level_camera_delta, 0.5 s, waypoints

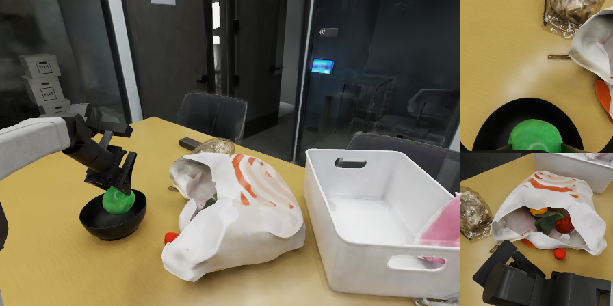R -309 394 553, 18 80 58, 95 1 -30, 58. Camera 510, -1 46 89, 100 2 0

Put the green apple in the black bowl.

R505519509506504497496
